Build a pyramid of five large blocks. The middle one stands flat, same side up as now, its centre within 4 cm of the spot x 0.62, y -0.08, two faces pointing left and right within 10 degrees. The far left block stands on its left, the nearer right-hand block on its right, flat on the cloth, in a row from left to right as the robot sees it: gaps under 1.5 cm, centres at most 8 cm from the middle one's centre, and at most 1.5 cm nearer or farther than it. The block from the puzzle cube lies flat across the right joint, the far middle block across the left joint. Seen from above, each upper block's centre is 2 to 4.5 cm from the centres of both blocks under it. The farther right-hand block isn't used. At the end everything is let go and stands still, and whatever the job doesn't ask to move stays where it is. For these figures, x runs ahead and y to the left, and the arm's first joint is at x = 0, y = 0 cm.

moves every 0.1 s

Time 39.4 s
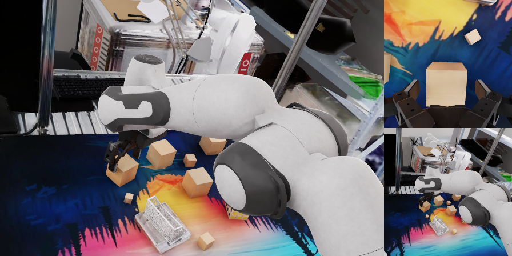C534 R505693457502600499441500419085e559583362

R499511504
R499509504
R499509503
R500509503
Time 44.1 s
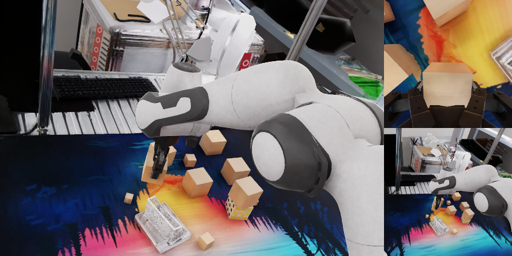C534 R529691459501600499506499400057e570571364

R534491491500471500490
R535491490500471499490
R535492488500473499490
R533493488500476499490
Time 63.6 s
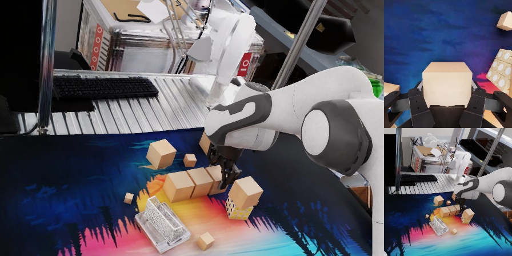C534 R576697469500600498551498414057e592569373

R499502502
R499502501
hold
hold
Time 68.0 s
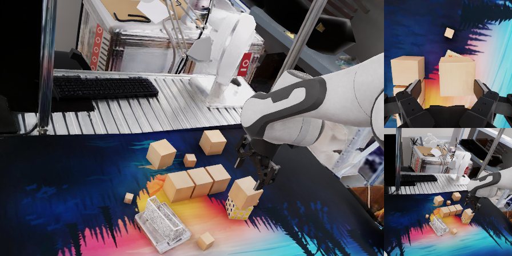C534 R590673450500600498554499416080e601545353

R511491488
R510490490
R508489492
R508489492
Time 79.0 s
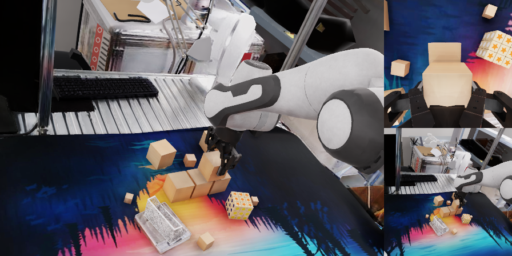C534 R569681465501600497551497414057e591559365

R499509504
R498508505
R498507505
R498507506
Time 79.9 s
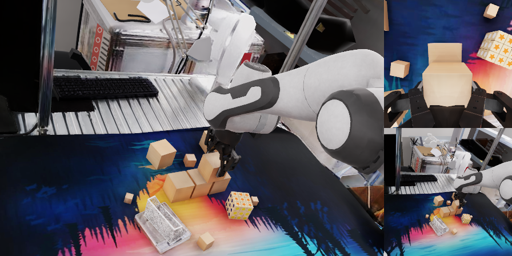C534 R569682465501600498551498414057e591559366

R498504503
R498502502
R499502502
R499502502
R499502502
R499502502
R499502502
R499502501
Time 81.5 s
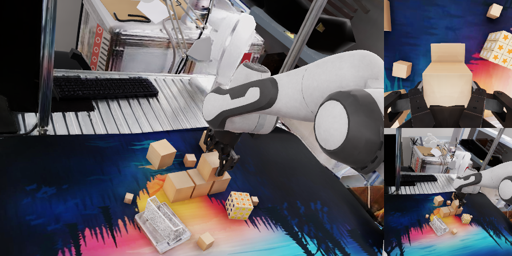C534 R569683466501600499551499414057e591560366

R500499499500500500528
R500492499500500500528
R500483500500500500521
R501473501500500500512
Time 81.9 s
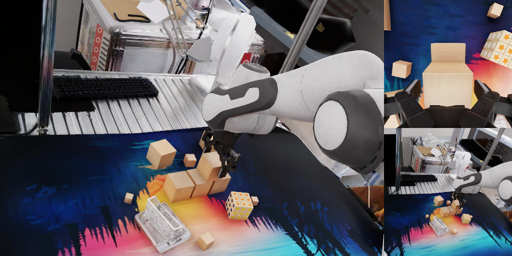C534 R568683466501600499551499414083e591560366

R501465499
R494454500
R486445502499499500500
R474453507499497500500
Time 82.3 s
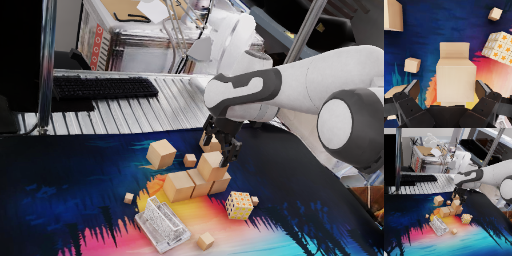C534 R566674469500600499551500414085e591559365

R465466511500496499500
R460481514500495499500
R471492510499497498500
R472504514499496497500
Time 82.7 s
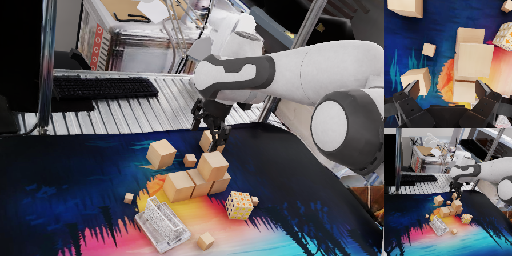C534 R554668472498600500556501417085e588561366

R472511517499496497500
R467514521499495497500
R474510517500496497500
R473513518500495497500
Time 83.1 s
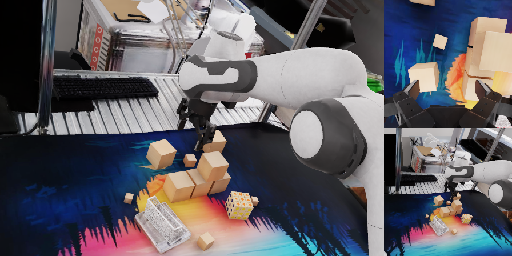C534 R546673476498600499559500420085e585569371

R474514518500495497500
R474514519500495498500
R476512518500495498500
R480512515500496498500
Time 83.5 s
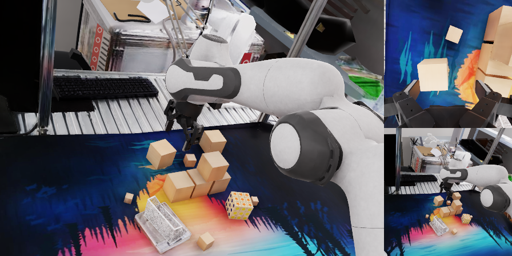C534 R538679480498600498562500422085e581578375

R485510513501497497500
R489508510501497497500
R491505508501497497500
R493502506500498498500
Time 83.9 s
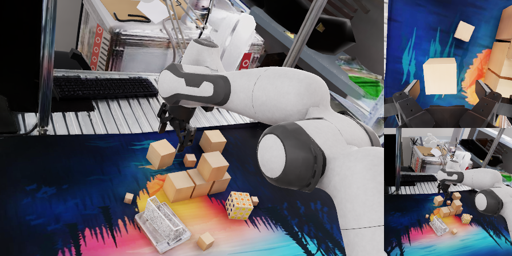C534 R535684482498600498563500423085e580586377

R494500505500498498500
R494499505500498498500
R494499505501498498500
R494499504501498498500
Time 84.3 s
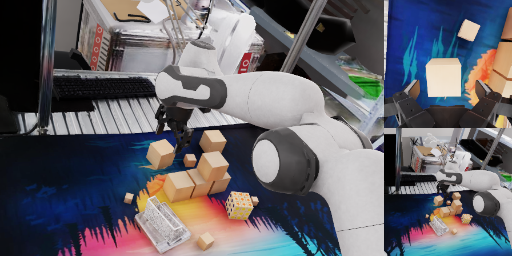C534 R534686483498600498564500423085e579589378

R495497503501498498500
R496495502501498498500
R497493501500498498500
R497491501500498497500
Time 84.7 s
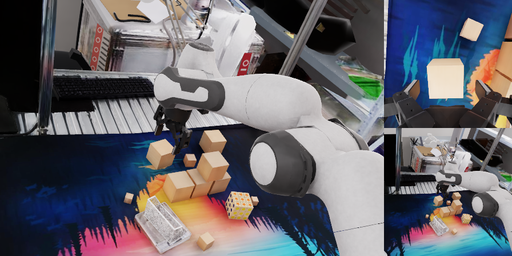C534 R533688484498600498564500423085e579591378

R498491500500498497500
R498491500501498498500
R498492500
R499495499
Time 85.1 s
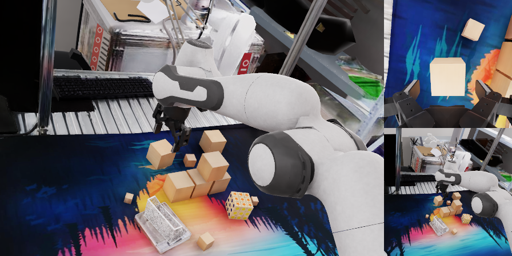C534 R532686484499600499565500424085e578591378

R501496499
R502497498
R503498499
R503498499
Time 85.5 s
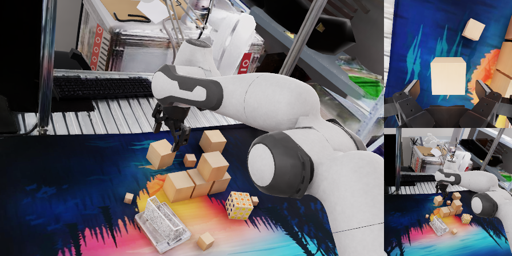C534 R532686484500600499565499424085e578591378

R502498499
R502498498
R501498498
R501499498
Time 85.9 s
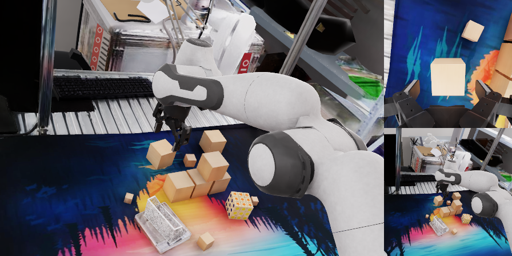C534 R532685484500600499565499424085e578591378

R500500497
R500501497
R500501497
hold
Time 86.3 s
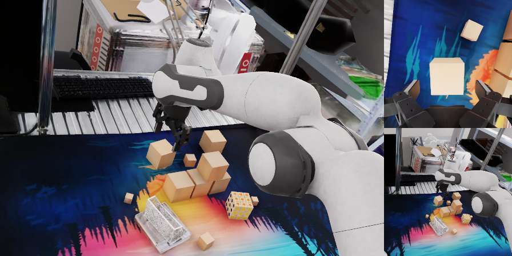C534 R533685484500600499565499424085e578591378

hold
hold
hold
hold
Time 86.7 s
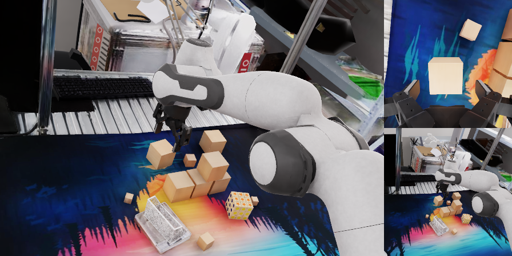C534 R533685483500600498565499424085e578590378

R499501502
R499501502
R499511502
R499519502
R499525503
R498526504
R497525505
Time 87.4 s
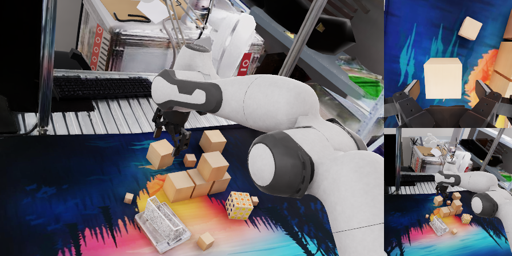C534 R533690482501600498565498424085e578591378

R497522506
R497519506
R496517507
R496516507
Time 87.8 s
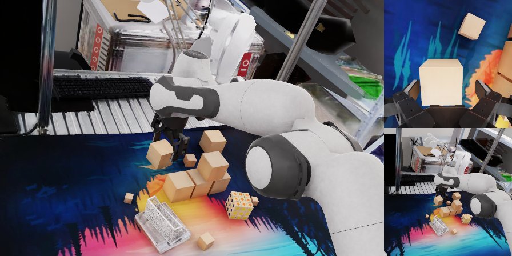C534 R533694482501600498565498424085e578593378

R496516508
R496515508
R496512508
R496510509
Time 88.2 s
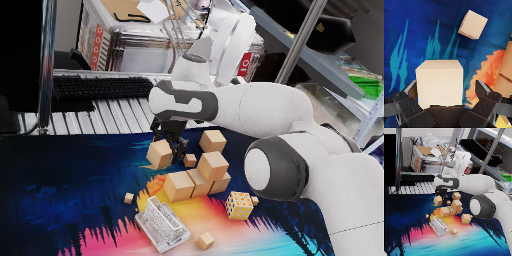C534 R534696482501600497565497424085e578594379

R496507509
R496506509
R496506509
R496506509
R496505509
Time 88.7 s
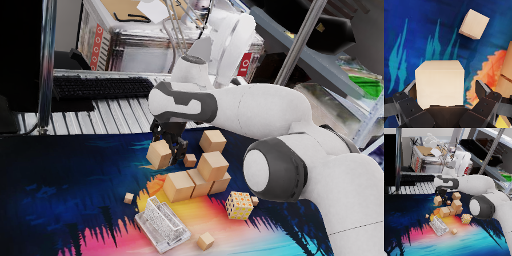C534 R533698482501600498565498424085e578596379

R496503509
R497499507
R497497505
R499496503
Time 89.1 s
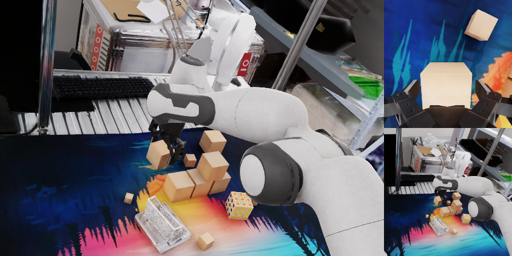C534 R532699484500600499565499424085e577598379

R500496501
R501498499
R501500497
R501501497
R501501497
R501500497
R501500497
R501500497
R501499497
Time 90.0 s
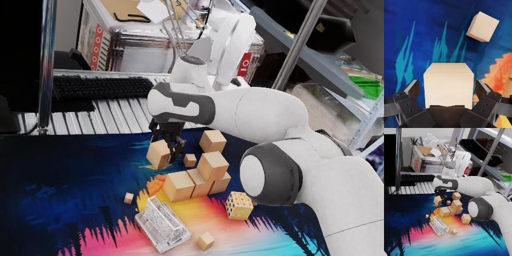C534 R532698485500600500565500424085e577599379

R500499497
R500499498
R500499498
R500499498
hold
R500499499499499500460
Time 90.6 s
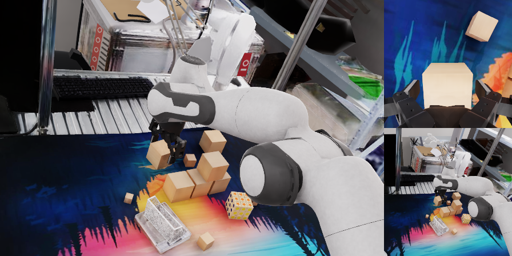C534 R533698484500600499565499424083e577599379

R500499499499499500460
R500499499500499500460
R499498500500499500460
R499498501500499500460
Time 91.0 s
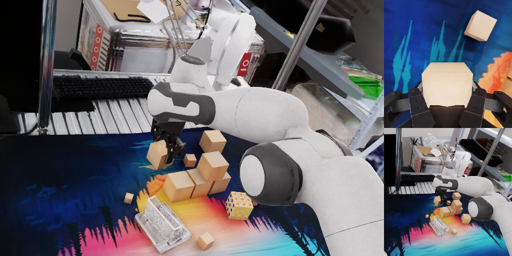C534 R533698484500600498565499424057e577599379

R499499500500499500460
R499499501500499500460
R499499501500499500460
R500498501
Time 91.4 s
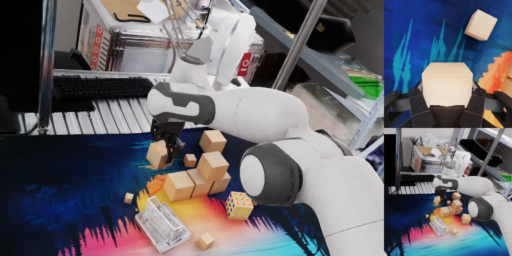C534 R532698484500600498565499424057e577599379

hold
hold
hold
R500492501
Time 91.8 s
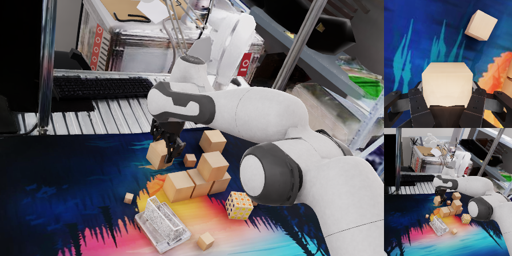C534 R532698484500600498566498425057e577598379

R500487501
R500473495
R501462490500501500490
R508452476500504500490
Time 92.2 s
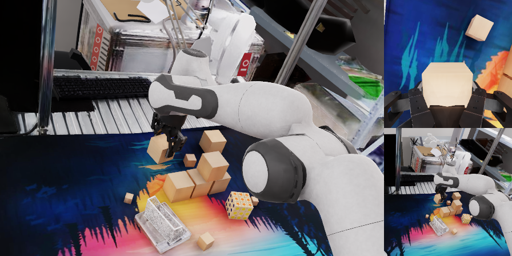C534 R532691484500600499566500425057e578594378

R516448461499507499490
R523456450499509499490
R528465445500511499490
R530476444500511499490
